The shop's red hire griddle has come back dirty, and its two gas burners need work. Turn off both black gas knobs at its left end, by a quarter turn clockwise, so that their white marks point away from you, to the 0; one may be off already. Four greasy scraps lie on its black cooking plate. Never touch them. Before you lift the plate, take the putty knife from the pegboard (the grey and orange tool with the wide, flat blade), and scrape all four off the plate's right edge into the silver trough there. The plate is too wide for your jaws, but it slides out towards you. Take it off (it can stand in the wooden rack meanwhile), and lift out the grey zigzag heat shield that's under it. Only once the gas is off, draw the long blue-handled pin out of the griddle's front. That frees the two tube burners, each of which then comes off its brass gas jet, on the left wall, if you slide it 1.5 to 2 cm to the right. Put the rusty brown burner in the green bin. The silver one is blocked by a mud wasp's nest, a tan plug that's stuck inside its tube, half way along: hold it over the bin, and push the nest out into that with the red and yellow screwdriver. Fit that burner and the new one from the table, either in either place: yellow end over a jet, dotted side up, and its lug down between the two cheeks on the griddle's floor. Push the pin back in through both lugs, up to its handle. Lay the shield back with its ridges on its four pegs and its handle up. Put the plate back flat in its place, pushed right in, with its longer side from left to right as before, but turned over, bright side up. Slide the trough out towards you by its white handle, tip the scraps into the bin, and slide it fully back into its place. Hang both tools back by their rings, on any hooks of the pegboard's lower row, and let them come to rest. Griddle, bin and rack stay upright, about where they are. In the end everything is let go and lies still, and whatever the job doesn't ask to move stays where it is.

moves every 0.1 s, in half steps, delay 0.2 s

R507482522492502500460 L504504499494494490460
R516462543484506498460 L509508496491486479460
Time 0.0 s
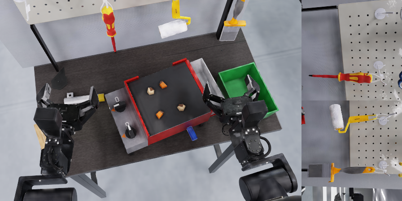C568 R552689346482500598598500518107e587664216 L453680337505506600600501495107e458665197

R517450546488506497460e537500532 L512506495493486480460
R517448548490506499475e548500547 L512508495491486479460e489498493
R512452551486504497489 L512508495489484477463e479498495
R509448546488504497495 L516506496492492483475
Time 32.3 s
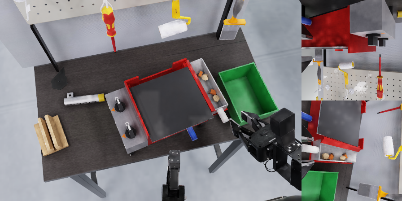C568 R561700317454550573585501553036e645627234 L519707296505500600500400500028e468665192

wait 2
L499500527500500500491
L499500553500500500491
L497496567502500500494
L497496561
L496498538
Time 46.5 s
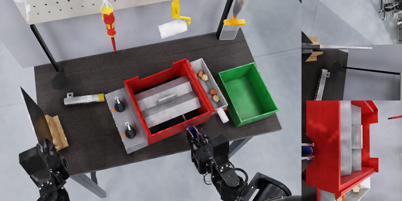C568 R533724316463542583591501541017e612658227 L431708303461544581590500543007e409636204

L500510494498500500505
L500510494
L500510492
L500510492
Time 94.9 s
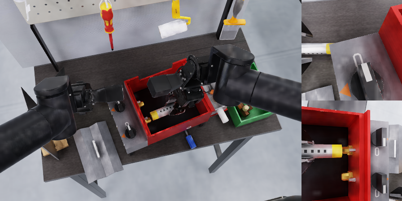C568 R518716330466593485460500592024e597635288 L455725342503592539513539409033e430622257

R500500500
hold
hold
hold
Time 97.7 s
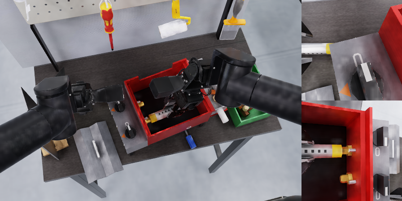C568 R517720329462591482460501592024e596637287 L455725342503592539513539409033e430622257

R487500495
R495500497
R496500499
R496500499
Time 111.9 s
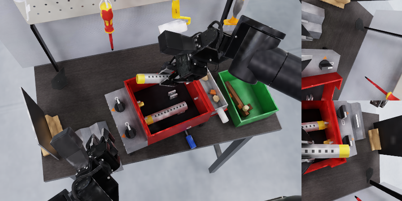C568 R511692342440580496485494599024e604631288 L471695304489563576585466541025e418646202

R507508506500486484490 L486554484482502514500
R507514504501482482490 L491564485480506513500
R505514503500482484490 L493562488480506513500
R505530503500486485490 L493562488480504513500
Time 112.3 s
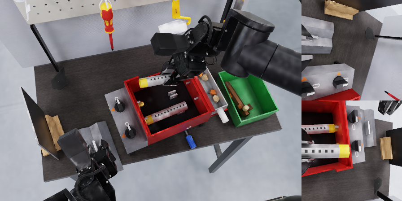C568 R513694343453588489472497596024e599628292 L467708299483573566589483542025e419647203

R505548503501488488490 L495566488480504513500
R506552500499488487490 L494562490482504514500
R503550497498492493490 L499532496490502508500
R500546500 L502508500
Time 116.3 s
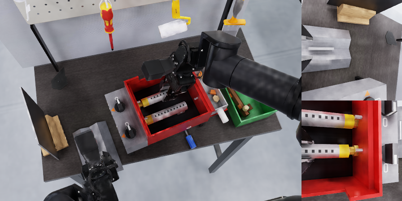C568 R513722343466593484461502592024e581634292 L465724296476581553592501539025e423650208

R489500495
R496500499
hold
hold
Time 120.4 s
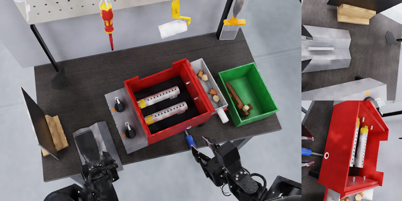C568 R538722305454551573583495556036e622652220 L465724296476581553592501539025e423650208

R504522493501512504500
R504524491501512504500
R502522490501508504500
R502518492501508504500
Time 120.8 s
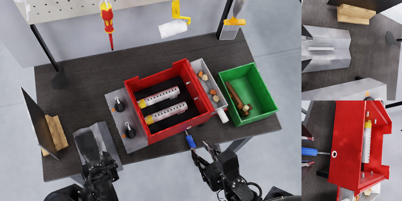C568 R538726303458549576587497550036e618654217 L465724296476581553592501539025e423650208

R502518492501508504500
R501516494501508504500
R502518492501506504500
R501510496
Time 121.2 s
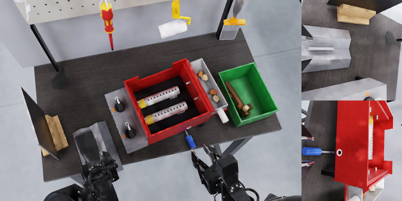C568 R539730302461546580590500544036e614656214 L465724296476581553592501539025e423650208

R500506498
hold
hold
hold
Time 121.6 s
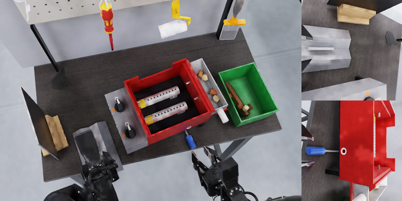C568 R539732302462545581591501542036e611657214 L465724296476581553592501539025e423650208

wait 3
R492508515 L495516511
R484516529500502500500 L492532523
R482518539 L489540526
R481518541 L489540528
R483520541500502500500 L489540528
R481520541 L489538528
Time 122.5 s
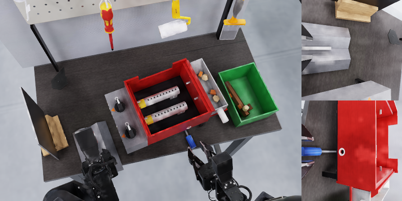C568 R537735307463545581591501541036e607659217 L464730300477581553592501539025e425651210

R488512524 L494522517
R496502509 L498506508
R500500500498500500464 L500500502500500500475
R500500500498500500464 L500500500500500500475
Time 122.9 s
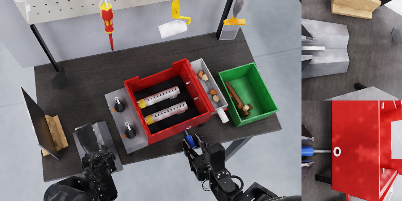C568 R534738313463545581591501541036e602662221 L462736304476581553592501540025e428653213

R500500500500500498475 L500500500500500500485
R502500500500500498484 L500500500500500500495
R502500500500502500484 L500500500500500500495
R502500500500502500484 L500500500500500500495
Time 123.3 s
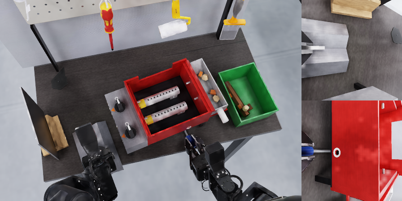C568 R533738313463546581591501541017e602662221 L462736304476581553592501540006e429653214

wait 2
R511488480 L500474500
R520476462 L500448500
R528484439 L497428505
R532496430 L494422509
R533502426 L496422507
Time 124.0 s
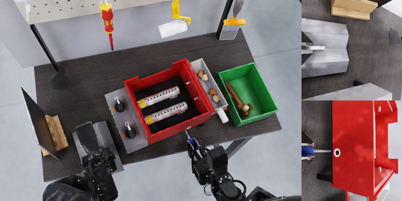C568 R535735308464545582592501540017e606660218 L463730303476582552592502539006e426651213

R523502450 L498448508
R523502450 L499448506
R527496443 L497436503
R533502426 L496420507e483486494
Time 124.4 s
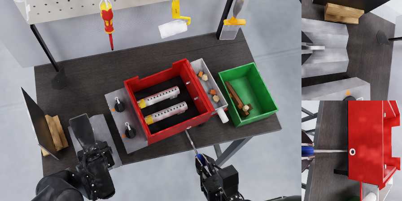C568 R541734297464545581592501540017e611656210 L463718303476582552592501539006e422648213

R522502448 L496446507e491494494
R518482455502500500490 L512450511502514499495
R522456456508500502490 L528440511500528500495
R516452469 L532438527504534501495
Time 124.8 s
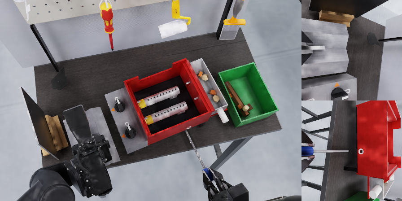C568 R545733286464545582592501540017e615652205 L463707304478582553593501538006e419645213

R507456489502500500490 L535454532504536501495
R501470504 L536470528502538500495
R504492501 L536472528502538500495
R504502499 L534474527502536500495
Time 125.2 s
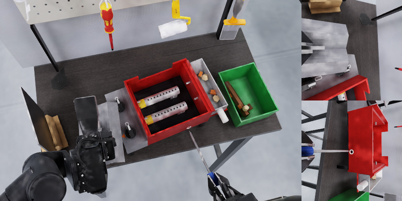C568 R547725282463542583592501540017e620647202 L471698307492582557599501513006e416641218

L538476528502536500495
L542480531502536500495
L543482536504536501495
L542484538504536501495
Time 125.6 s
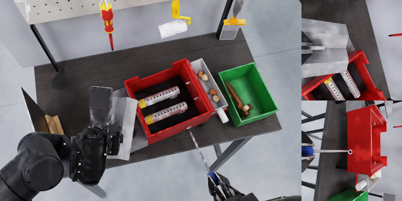C568 R547724282463542583592501540017e621647202 L479695311507582556599501486006e416637225

L544486536502536500495
L546488539502536500495
L547490541502538500495
L547492541502538500495
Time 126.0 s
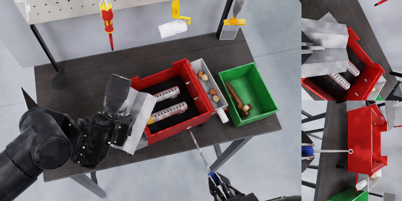C568 R547724282463542583592501540017e621647202 L488693317522582553592501461006e418634235

L545492540502536500495
L547492541502536500495
L547492541501538502495
L547490541502538500495
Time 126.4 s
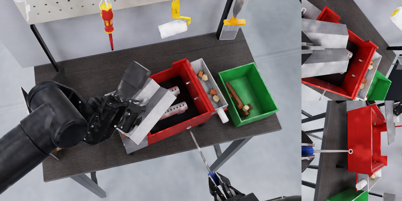C568 R547724282463542583592500540017e621647202 L498693324536582545578500437006e423630245

L547490541504536501495e537474549
L546494539504536501495e542478546
L547498533500534500495
L531498524502522500495
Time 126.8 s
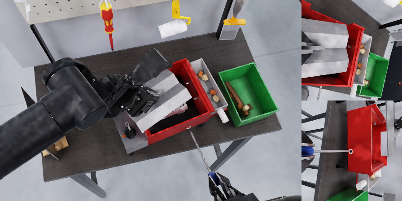C568 R547724282463542583592500540017e621647202 L507693331546582534558501419006e429624255

L516508519502512500495
L510520509500508500495
L509524506500506500495
L511520505500506500495
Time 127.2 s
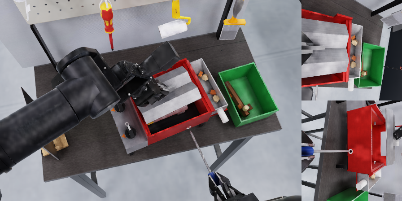C568 R547724282463542583592500540017e621647202 L512694335551582527546501411006e434622260

L507518504
L508514502500504500495
L508514502
L508514502500504500495
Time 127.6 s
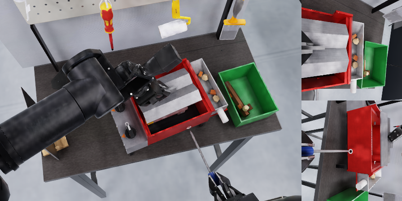C568 R547724282463542583592500540017e621647202 L513698336551582525543501410006e438623262

L508514500500506498495
L506508500
L502504499
hold
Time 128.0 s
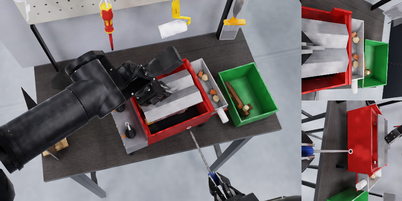C568 R547724282463542583592500540017e621647202 L514700337552582524540501408006e439623262

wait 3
R500498502
R499494504
R501496504
hold
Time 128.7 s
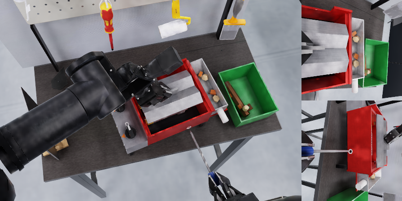C568 R547724282463542583592500540017e621647202 L515701336552582524540501408006e439624262

R499500506
R495500511
R495500513
R494498517
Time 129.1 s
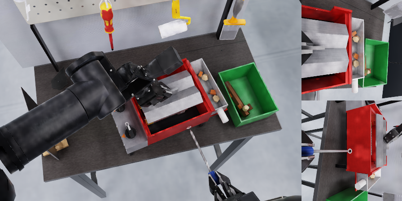C568 R547724283464542583592500540017e621647202 L515701336552582524540501408006e439624262

R492498516
R489498518
R492496515
R492496515
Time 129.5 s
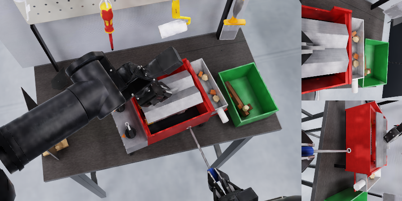C568 R547724285464542583592500540017e621647203 L515701336552582524540501408006e439624262

R492498516
R489498518
R491496518
R491498518
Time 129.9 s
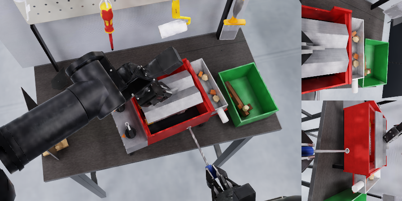C568 R545724287464542583592500540017e620648204 L515701336552582524540501408006e439624262

R492498515
R492498515
R492498516
R491498518
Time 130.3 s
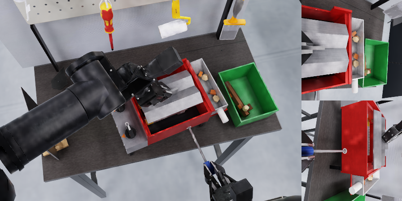C568 R544724290464542583592500540017e619649205 L515701336552582524540501408006e439624262

R491498518
R491498518
R492498515
R492498515
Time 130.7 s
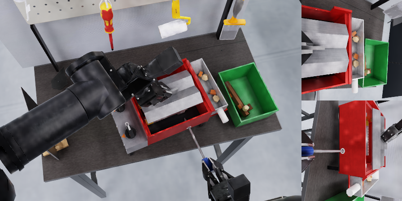C568 R543724292464542583592500540017e618651207 L515701336552582524540501408006e439624262

R492498515
R492498516
R491498518
R491498518
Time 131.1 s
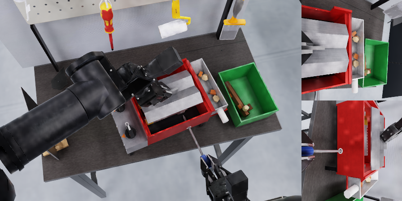C568 R542724294464542583592500540017e617651208 L515701336552582524540501408006e439624262

R494496515
R492498515
R492498516
R491498518
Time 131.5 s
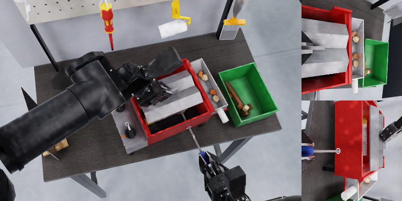C568 R541724297464542583592500540017e616652209 L515701336552582524540501408006e439624262

R491498518
R491498518
R492498515
R492498515
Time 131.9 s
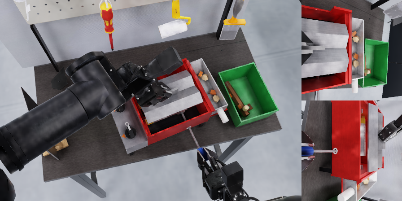C568 R540724300464542583592500540017e615654210 L515701336552582524540501408006e439624262

R492498515
R492496516
R491496518
R491498518
